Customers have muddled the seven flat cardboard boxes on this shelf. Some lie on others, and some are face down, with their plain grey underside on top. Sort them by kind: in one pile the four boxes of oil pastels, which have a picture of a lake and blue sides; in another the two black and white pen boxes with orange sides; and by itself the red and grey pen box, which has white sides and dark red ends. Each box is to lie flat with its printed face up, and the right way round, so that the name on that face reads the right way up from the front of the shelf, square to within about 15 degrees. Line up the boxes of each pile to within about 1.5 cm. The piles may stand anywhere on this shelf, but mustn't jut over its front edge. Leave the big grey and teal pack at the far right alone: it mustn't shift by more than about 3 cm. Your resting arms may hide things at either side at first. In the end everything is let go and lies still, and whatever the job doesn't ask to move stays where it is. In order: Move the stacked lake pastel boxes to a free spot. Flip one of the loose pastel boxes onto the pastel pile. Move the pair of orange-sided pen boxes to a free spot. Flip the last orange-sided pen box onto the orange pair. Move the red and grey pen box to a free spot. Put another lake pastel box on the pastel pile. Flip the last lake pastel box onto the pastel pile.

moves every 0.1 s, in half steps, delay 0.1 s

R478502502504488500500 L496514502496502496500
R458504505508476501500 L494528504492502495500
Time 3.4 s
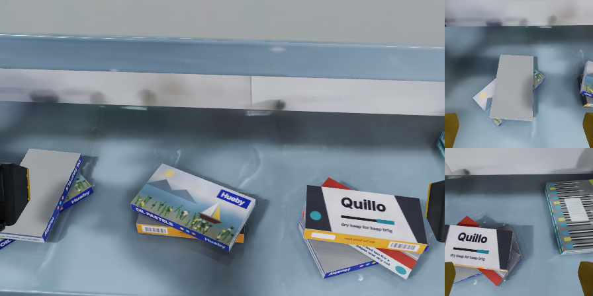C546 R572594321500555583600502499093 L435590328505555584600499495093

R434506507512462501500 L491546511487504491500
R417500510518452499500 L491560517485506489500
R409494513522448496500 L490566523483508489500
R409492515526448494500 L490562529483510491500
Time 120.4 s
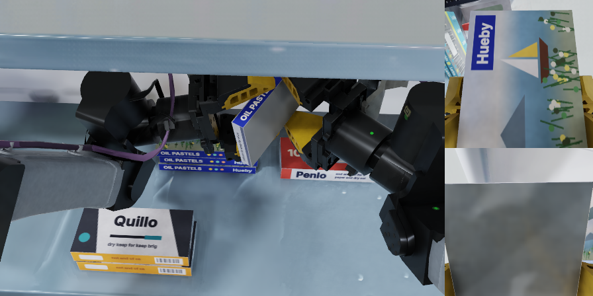C546 R517588359433494574516596522084 L516588354599484502484403481084

R500500502500500500509
hold
R500504502
R500504502
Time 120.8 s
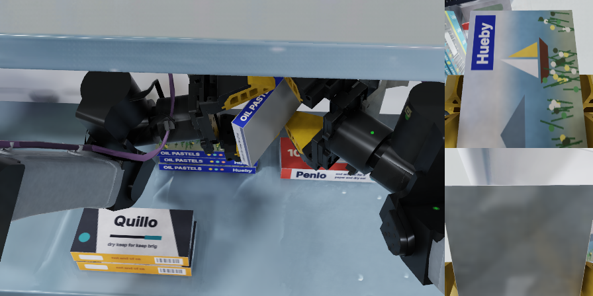C546 R517588359433493574515596523092 L516588354599484501484403481084

R500504502 L491500509
R500504500 L481500516
R498504500 L472508526502500500490
R498504500 L463514537504498500490
L477522544518498503490
L490530549531496508490
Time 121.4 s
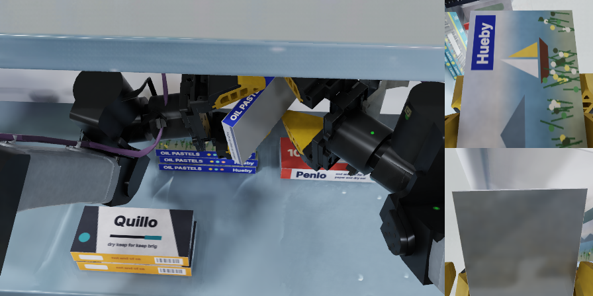C546 R517588359433494574516596522093 L512589357599485500485403480084

L510528545545498509490
L523518536555498510490
R508500493500502500500 L527518534557498512490
R517500487502504502500 L531524532555498514490
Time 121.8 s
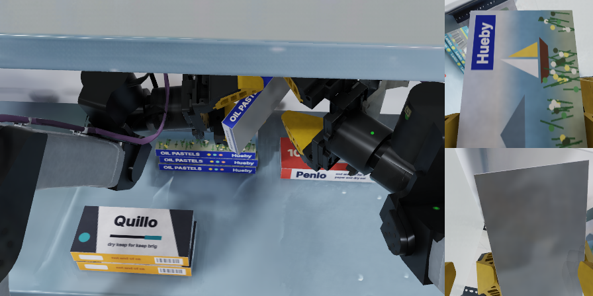C546 R517588359433494574516596522093 L513592363599488499489409460084

R527500480504508502500 L530530530553498516490
R532502471504508502500 L532534528552500518490
R530502472504506502500 L528538526550500520490
R526504474 L524540526550500522490
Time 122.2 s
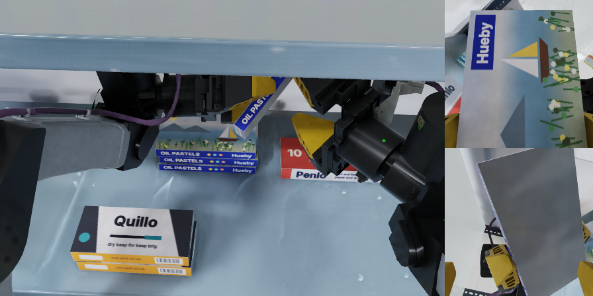C546 R521588357436492577516596524093 L516593368600495499495423436084

R509508485498496500500 L516542525548500524490
R494510496494492500500 L512546523546500527490
R473512508492488501500 L504548524544500529490
R461512519490488501500 L498550522545500533490
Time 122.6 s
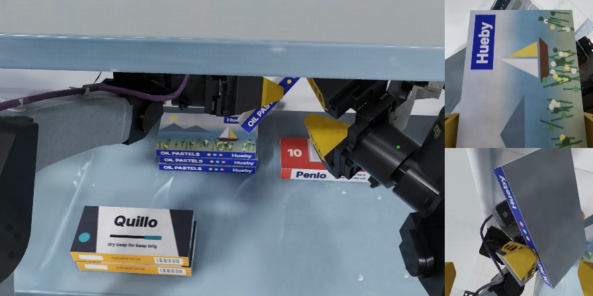C546 R524587356438490578517595525093 L518595372600505499502443418084

R458506523492488501500 L488552521541502535490
R460490521498490500500 L477552518539502539490
R475482512502494502500 L467554513535504541490
R487482507 L457556511533506544490
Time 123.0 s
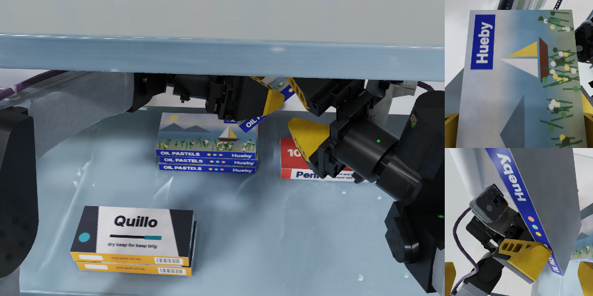C546 R519591358434495575516596521093 L518598375598520502509466407084

R490482503 L447556512530506546490
R492482503 L440556509528508546490
R492484503 L434554503524512548490
R492484503 L432552501520514549490
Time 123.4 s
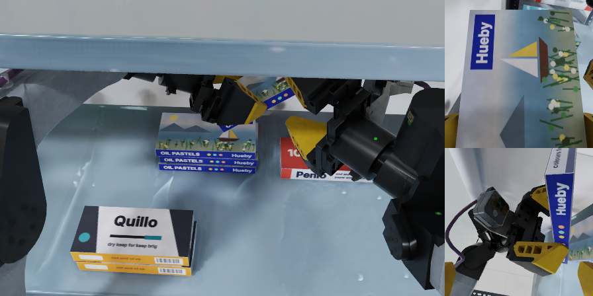C546 R519590359434495575516596521093 L512602379592539507513488402084

R492486503 L430548499516516549490
R494490502 L427550494512516549490
R498496500 L431546489508518546490
L433544487503518544490
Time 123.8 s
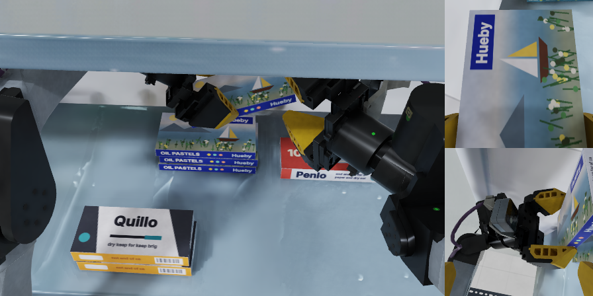C546 R518588359433493574516596523093 L503606382581558510509505401084

L443538486501516536490
L449534484496514532490
L458530481494510523490
L469528484491508517490
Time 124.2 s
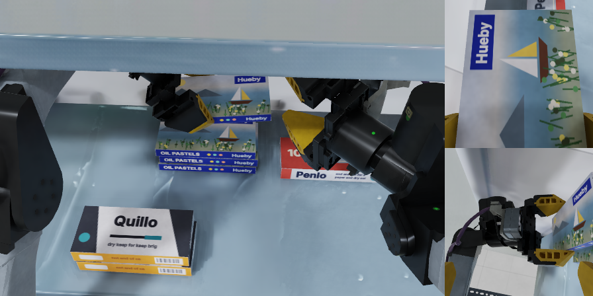C546 R518588359433493574515596523093 L495609383569571510500513401084

L479538484485506511490
L487542485481504508490
L491538487480502504490
L493534487482500501490
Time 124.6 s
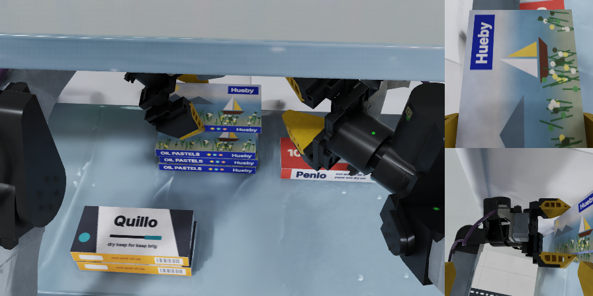C546 R518588359433493574515596523093 L493613383565576507497512401084

L493528487482500501490
L495530486482500499490
L495532484480500500490
L493534485480498500490
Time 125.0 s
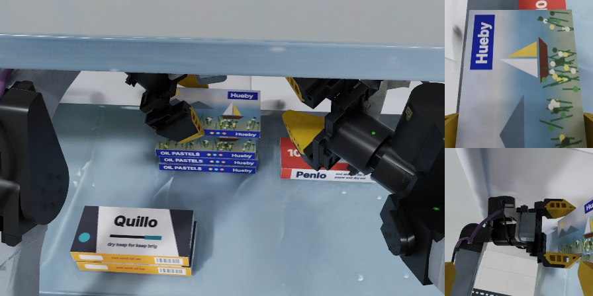C546 R518588359433493574515596523093 L493615383564577506496511401084

L493534485478498500490
L493536483478498502490
L495534482478498500490
L495530482480498500490
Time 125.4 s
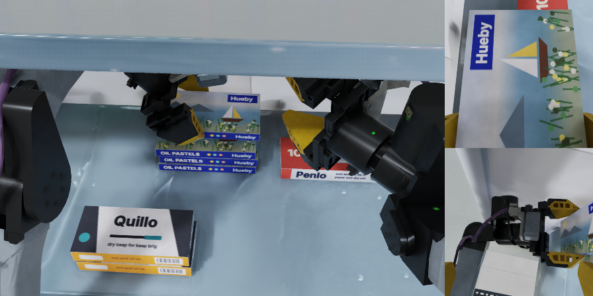C546 R518588359433493574515596523093 L493617383564577504496509400084

L494524480482500499490
L494524480482498499490
L494522480482498499490
L494524480482498499490
L495520482484498499490
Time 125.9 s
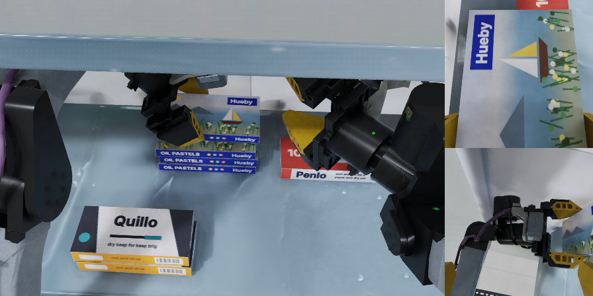C546 R518588359433493574515596523093 L493618383563577503496508400084

L497514486486500499490
L499506490490500497490
L504498494494500496490
L504490498
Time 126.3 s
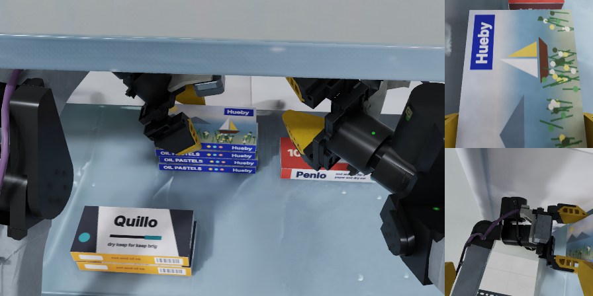C546 R518588359433493574515596523093 L492621381563578498497501400084

L504490500
L504490502
L504492502
L502492504
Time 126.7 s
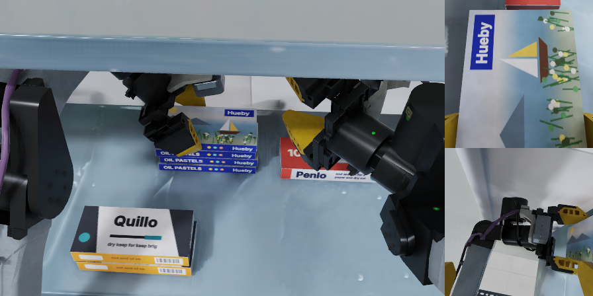C546 R518588359433493574515596523093 L492621381563577497497499400084

L502492504
L502492504
L502494504
hold
hold
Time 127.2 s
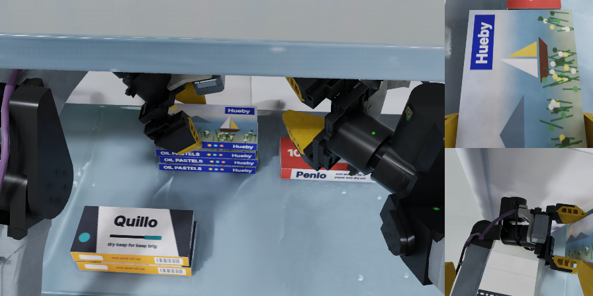C546 R518588359433493574515596523093 L492620381564577498497500400084

hold
L500498500502500500514
L500498500502500500509
L500500500502500500509
hold
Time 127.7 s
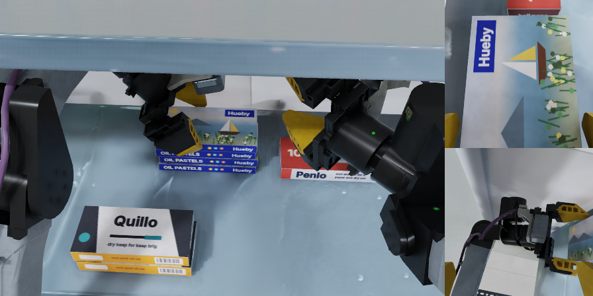C546 R518588359433493574515596523093 L492620381564577498497500400092

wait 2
L500486500506500500500
L500474500510500499500
L500460500514500499500
L498448500516500499500
L498444500518500499500
L498444502518500497500
